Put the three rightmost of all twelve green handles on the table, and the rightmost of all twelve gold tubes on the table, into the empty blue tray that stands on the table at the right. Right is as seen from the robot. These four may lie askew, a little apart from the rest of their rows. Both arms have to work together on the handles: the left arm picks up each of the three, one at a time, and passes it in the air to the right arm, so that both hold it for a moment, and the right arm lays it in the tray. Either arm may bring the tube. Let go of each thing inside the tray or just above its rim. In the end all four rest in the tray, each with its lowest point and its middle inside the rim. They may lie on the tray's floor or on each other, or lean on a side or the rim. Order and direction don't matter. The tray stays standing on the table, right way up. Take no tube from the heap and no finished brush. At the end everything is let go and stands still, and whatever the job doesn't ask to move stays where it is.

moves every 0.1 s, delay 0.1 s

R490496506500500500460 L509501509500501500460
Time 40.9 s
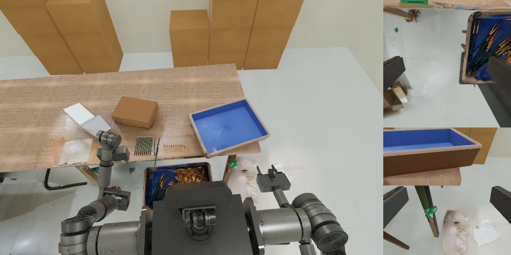C555 R595788380494537593600499507080e613763231 L383784387500600502600500508080e382762330

R479491512500500500460 L519501519500503500460
R463483522497499501469 L533501532500504500460
R451480528492498501486 L543501542500505500473
R445475531492497502494 L547500546499506500487
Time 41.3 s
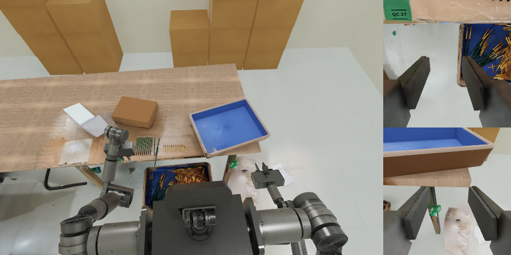C555 R582786386493546589600498509033e599770242 L395786400500600501600500504022e387757337

R443475531492497502500 L547500546499506500495e519470532
R442478529491497502500e430515570 L546500545500506500500e518467531
R438477529491497502500e435506572 L546499546500506500500
R436481526491497502500 L547499545499506500500
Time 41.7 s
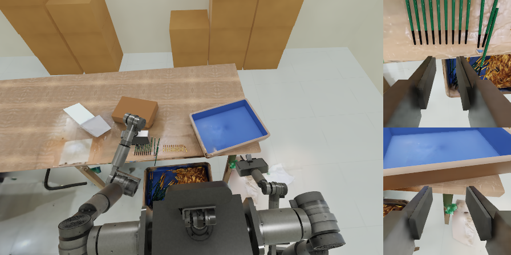C555 R560780396490560580599499513032e575778268 L414787419500600500600500496018e397743349

R435482524491496502500 L547498545500506500500
R434486521490496502500e468491563 L538512537500506500500
R434487519490496502500e478489562 L529526527499505500500e519458518
R443487519492495500500 L515525514e508477510
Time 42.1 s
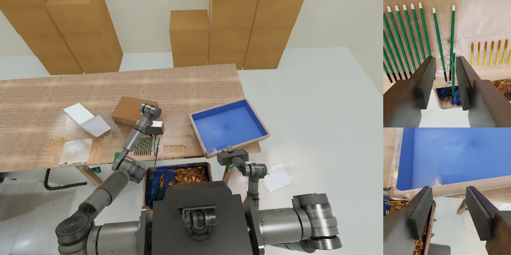C555 R534778404486572568598502518032e557775292 L432794435501600500599499488018e406727359

R447489517492496501500 L500519504
R459491511494498501500e491488538 L499511500
R471492507497498501500e506494533 L499504499
R490495506
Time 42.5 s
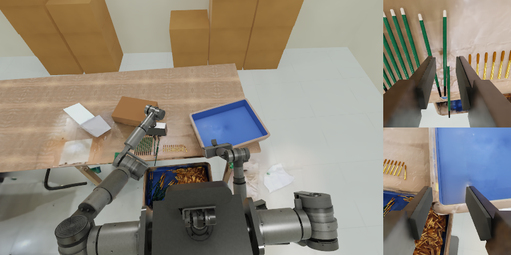C555 R517776408482578560597505522032e551770307 L432798436500600500599500488018e408723361

R498497502
R499498500
R499498499
R499498499
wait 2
L500510502
L499519504500501500500
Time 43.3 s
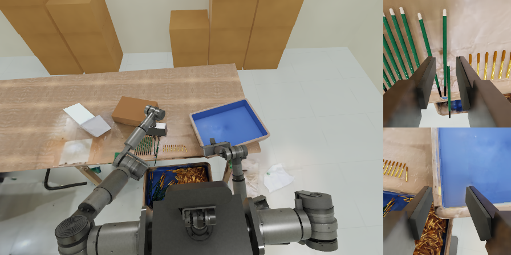C555 R516776409483579559597505522032e553770310 L432800437500600500599500488018e409723361

L499522502
L500521501
L500517500e502494502
L500511499
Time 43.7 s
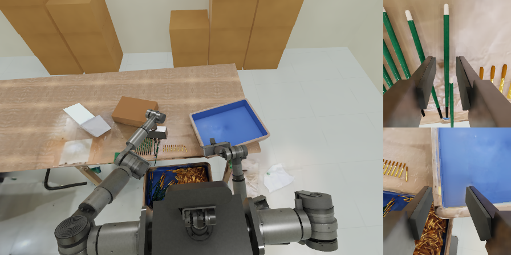C555 R516776409483579559597505522032e553770310 L432810437501600499599499487018e411720362

L498507501e501498501
L500506500
L498501501e499502499
Le498505499
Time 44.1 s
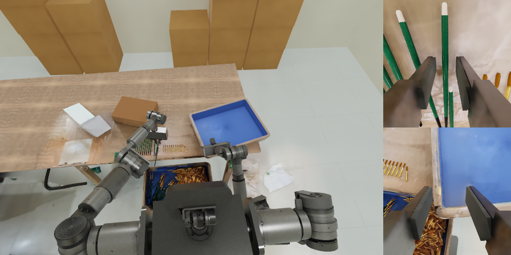C555 R516776409483579559597505522032e553770310 L431812438500600500599500487018e412717363

Le498506498
Le498506498
L500500500500500500482e496506499
L500500500500500500482e495506499
